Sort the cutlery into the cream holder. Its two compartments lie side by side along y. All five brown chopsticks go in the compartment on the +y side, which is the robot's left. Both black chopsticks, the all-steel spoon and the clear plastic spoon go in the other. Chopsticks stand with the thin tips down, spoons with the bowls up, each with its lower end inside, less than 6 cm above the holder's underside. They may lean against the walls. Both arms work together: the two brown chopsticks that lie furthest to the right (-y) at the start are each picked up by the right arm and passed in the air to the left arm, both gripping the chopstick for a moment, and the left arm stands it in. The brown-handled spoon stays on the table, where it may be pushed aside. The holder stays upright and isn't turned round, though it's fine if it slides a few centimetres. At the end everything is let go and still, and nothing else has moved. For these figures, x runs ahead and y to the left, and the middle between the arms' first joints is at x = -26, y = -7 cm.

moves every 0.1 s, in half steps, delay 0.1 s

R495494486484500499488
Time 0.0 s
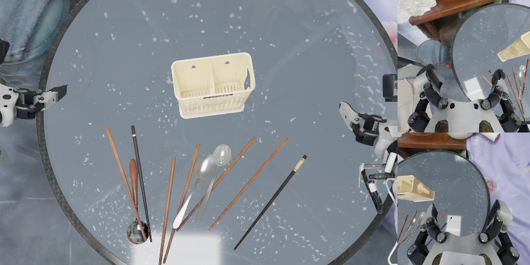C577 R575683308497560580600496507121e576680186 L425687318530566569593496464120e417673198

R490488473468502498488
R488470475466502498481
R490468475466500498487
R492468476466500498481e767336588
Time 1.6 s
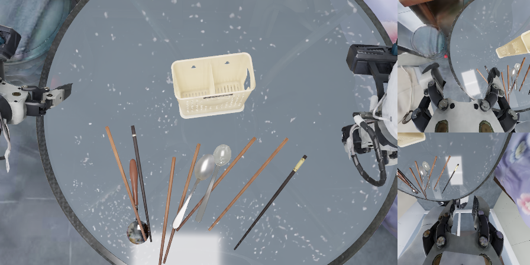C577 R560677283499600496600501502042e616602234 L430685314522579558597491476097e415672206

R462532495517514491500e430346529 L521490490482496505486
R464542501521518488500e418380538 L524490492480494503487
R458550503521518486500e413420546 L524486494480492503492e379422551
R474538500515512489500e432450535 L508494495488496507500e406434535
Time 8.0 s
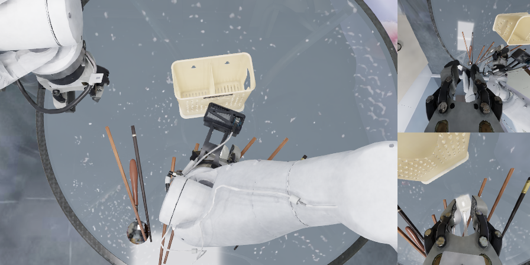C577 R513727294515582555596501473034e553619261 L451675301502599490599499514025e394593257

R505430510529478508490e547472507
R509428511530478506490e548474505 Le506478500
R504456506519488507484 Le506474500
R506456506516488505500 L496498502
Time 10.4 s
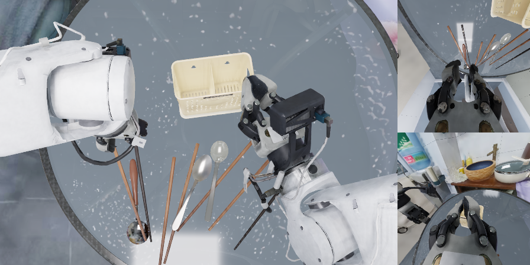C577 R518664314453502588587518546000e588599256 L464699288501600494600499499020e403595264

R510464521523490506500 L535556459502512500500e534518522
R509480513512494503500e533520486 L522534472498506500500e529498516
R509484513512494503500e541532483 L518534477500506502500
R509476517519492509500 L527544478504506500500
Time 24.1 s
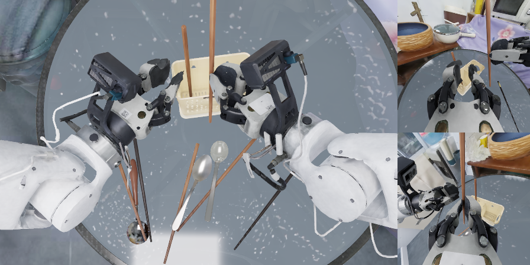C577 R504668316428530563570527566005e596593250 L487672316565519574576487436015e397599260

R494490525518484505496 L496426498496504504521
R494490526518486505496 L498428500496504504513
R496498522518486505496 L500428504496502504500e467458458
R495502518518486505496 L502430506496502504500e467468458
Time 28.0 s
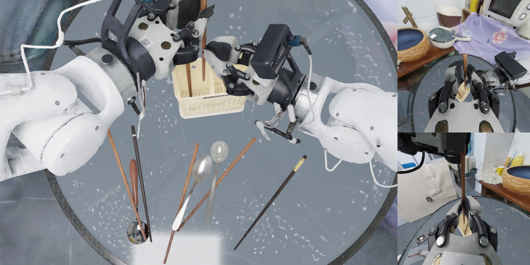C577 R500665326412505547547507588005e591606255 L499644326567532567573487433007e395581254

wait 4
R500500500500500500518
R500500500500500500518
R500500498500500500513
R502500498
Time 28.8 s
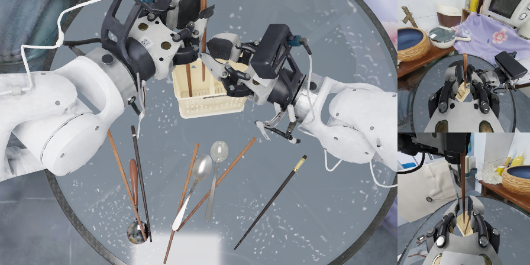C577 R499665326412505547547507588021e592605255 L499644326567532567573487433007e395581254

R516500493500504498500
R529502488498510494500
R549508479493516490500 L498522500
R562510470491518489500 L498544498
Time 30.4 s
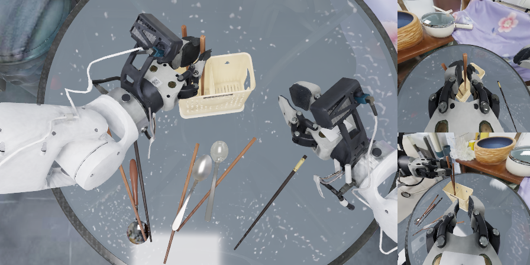C577 R535676310439533572577504564021e616597233 L498680326567533567573487433007e403604264

R555522478493516490500 L500530500
R548522477493512490500 L502518498
R545520479493512490500 L502506500500500498514
R543518483493512490500e522502464 L500500500500500498510
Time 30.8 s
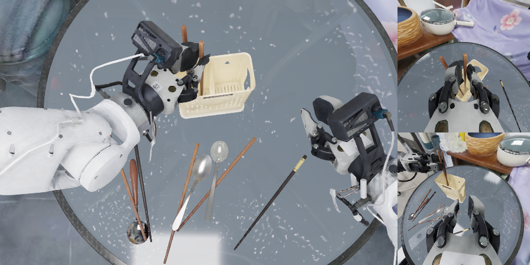C577 R546680305449540576583501555021e620596228 L498685326567533567573487433008e404607265

R537514483493510490500e520502467 L502498500500500500506
R533510486493510492500
R527506488496508494500 L487494489
R525506490496506494500 L472490478498496504500
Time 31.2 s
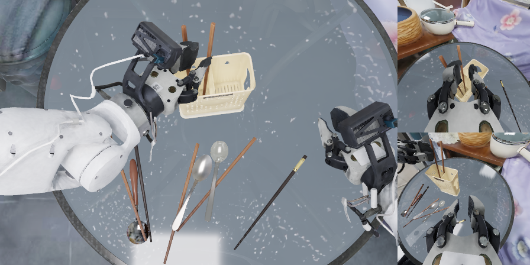C577 R553682302457546577587498550021e623596223 L498684325567532567573487433015e402607264

R519506491496504494500 L450492471496492506500
R516504493498504496500 L441492466496492506500
R514504495 L440496468497492508500
R512504495498504498500 L440500470495494508500e449488457
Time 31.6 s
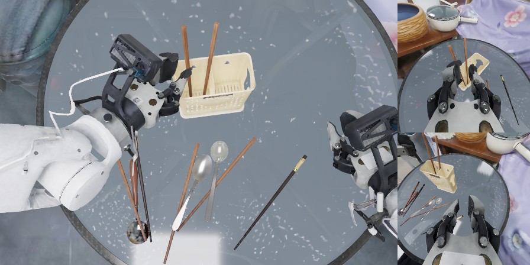C577 R556683300460549578588497548021e623595221 L487683319561537570577489438015e394604258

R510504495 L434502473495496508500e444490452
R508502495498502498500 L428504475495494508500
R506502498 L453502483498496504500
R504502498 L453506485498498504508
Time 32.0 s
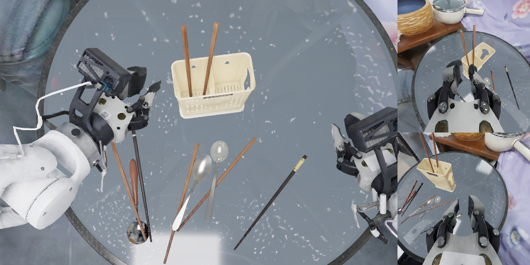C577 R558683300462550578589496546021e624595220 L474684314557543570580492440015e385601250

R506502496 L440508480495498508508
R506502498500502498500 L434510481495498508506
L453504487498498504500e467498454
R500502498 L461504489496498506500e471502458
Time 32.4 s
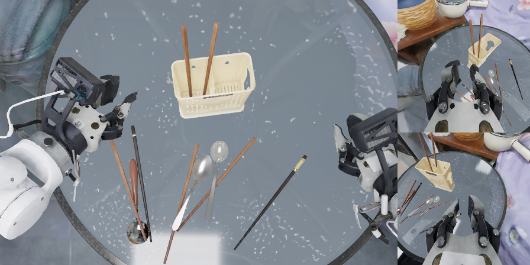C577 R559684300463550578589495546021e624595219 L463686310555547569580495440023e379599242

L467502488496500504500
R500502498 L471498490498502504500
L475502492
L481500493498500502500
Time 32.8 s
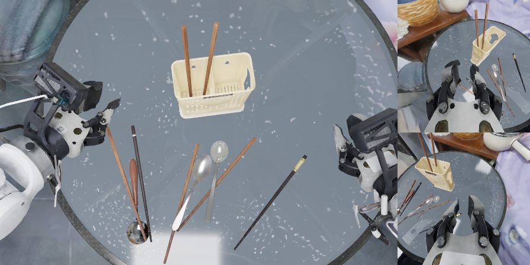C577 R559684300463550578589495546021e624595219 L457687308553550568580496440023e375599235

L483502493
R502500498 L486500495498500502500
L488500495
L488498495498500502500
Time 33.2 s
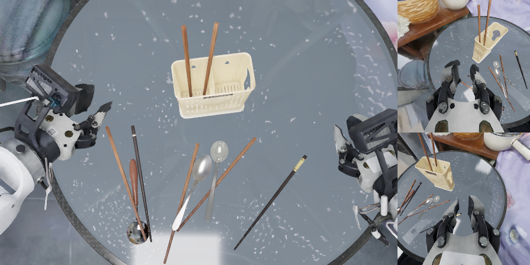C577 R559684299463551578589495546021e624595219 L454687306553552567580497440023e373599231

L488500495
L494498496
hold
hold
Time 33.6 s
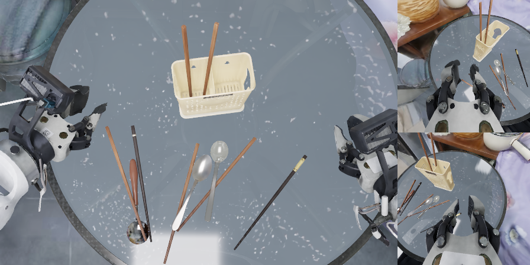C577 R559684299463550578589495545021e624595219 L453687306552553567580497440023e373599230

hold
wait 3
R486512501494508498520
R472524502490514499520
R446536498488516501512
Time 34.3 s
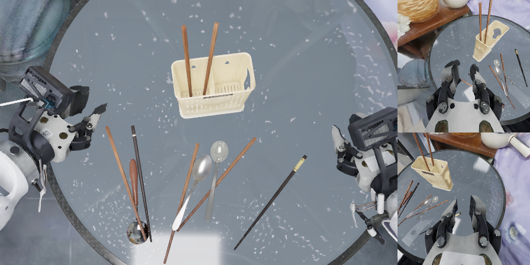C577 R557687300470554579592496538039e622599225 L453687306552553567580497440023e373599229

R438544496488520499500
R441538494488514501500
R441538494488512503500
R442540500488518499500
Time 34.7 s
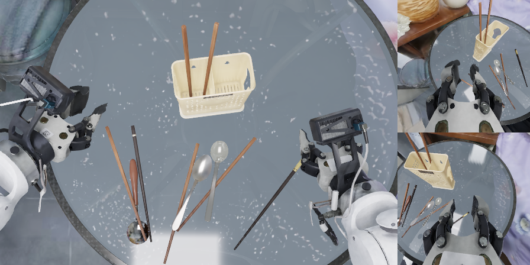C577 R547695299482561577597498525040e615609236 L453687306552553567580497440023e373599229

R436542496488516499500
R432542497488514501500
R436546496486516501500
R436542496486516503500
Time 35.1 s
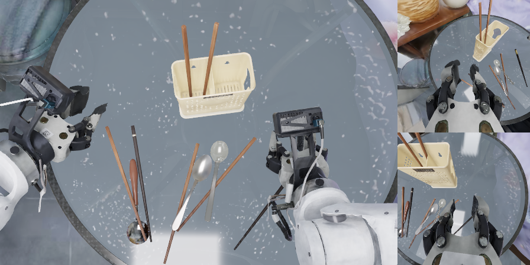C577 R535704298491568572599499513040e603620246 L453687306552553567580497440023e373599229

R438542498488516501500
R438542500488514499500e407518553
R438540500488514499500e415520540
R440542502488514499500
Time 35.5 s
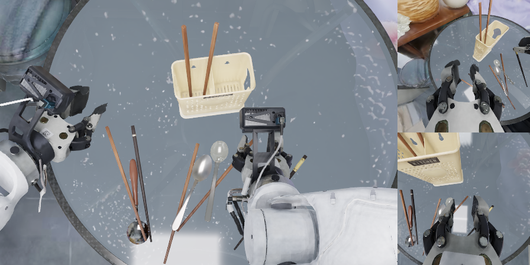C577 R524713297500575566600499501040e587626255 L453687306552553567580497440023e373599229

R446544500486514499500
R456540499488512499500e433514517
R464528501492508501500e443500516
R476524502492508499500
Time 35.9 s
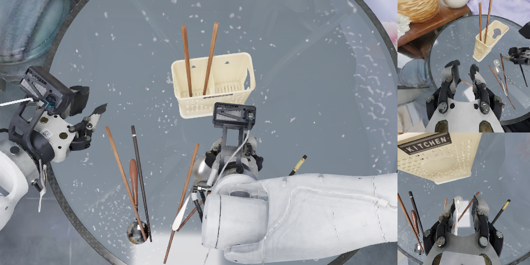C577 R517720296505580560600499493040e577629258 L453687306552553567580497440023e373599229

R486524503492508499500
R486522501492506499500
R488518497492506499500e459478513
R488514499494506500500e455468515
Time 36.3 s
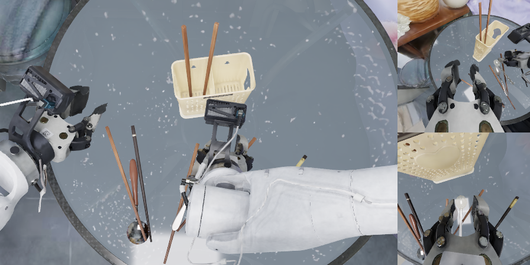C577 R514725295509584554599498487040e570629259 L453687306552553567580497440023e373599229

R492508507498502498500
R496510504498502498500
R494514500496504498500e466484506
R494514496494504498500e460476507
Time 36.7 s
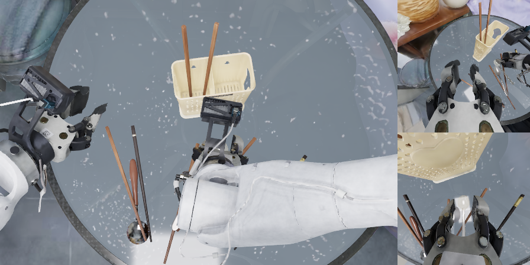C577 R513728295511585551599497485040e564625261 L453687306552553567580497440023e373599229

R494502504
R498498504
hold
hold
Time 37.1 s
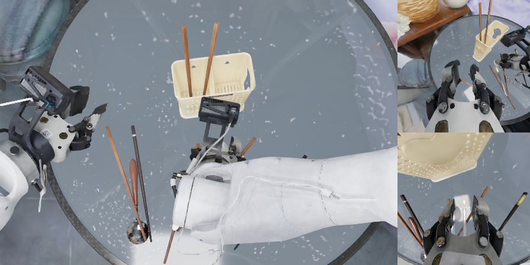C577 R513728296511585551599496485040e560623261 L453687306552553567580497440023e373599229

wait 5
R500506500
R500512500
R500516498e476488502
R500518496e470482502
R502510502
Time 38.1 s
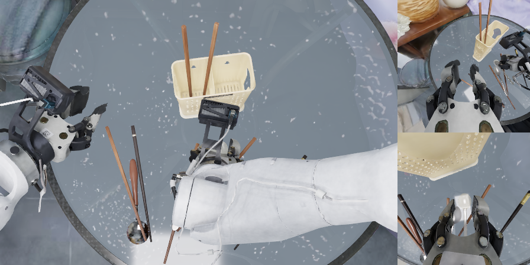C577 R512730295511586550599496484040e558623261 L453687306552553567580497440023e373599229

R502512502
R500514500
R500516498e482496499
R500514498e480494499
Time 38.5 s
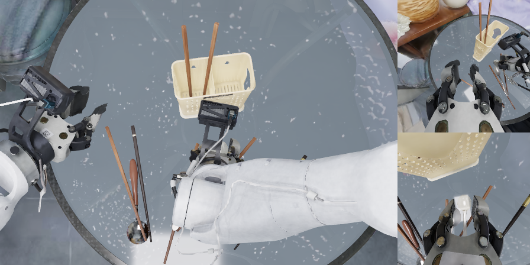C577 R512733295511586550599496484040e555623261 L453687306552553567580497440023e373599229

R500508502
R502506502
R500508498
R500508498
